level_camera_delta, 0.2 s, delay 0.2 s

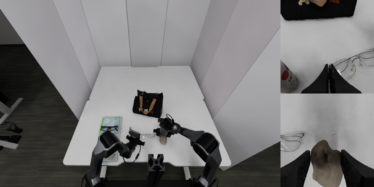R 151 901 425, 4 99 15, 99 -1 -16, 51. L -28 945 445, 36 52 77, 91 -2 -41, 0. Camera 973, -1 72 69, 100 2 0

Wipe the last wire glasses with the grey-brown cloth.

R500500500500500500490 L503497505501500497500
